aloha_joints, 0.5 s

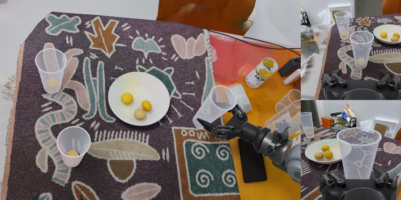R joints -4 29 -88 82 72 29 -1, 519 -221 78, 68 56 -47, 63 -77 0, 88. L joints 112 -74 -30 -124 -7 18 -1, 293 210 122, 80 -12 -58, -16 -99 -2, 89. Camera 153 212 865, 44 -28 -85, -12 -96 25
[1.947, -1.286, -0.527, -2.156, -0.126, 0.318, -0.017, 1.00, -0.073, 0.514, -1.536, 1.439, 1.252, 0.509, -0.018, 0.98]

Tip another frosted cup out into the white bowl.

[1.929, -1.264, -0.530, -2.057, -0.130, 0.124, 0.034, 1.00, -0.062, 0.444, -1.543, 1.498, 1.228, 0.510, -0.026, 1.00]
